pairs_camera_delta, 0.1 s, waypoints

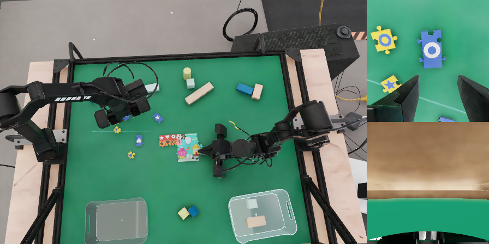R 65 108 971, -90 7 44, -7 95 -29, 0. L -208 -15 989, 2 30 95, 92 -37 10, 37. Camera 971, -1 -29 -96

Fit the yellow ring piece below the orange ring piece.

R: position x=+3 y=+1 z=+6 rotation rx=+0.3 ry=+1.5 rz=-0.5 | L: position x=-61 y=-9 z=+12 rotation rx=+0.2 ry=-3.0 rz=-9.7 grip=+1
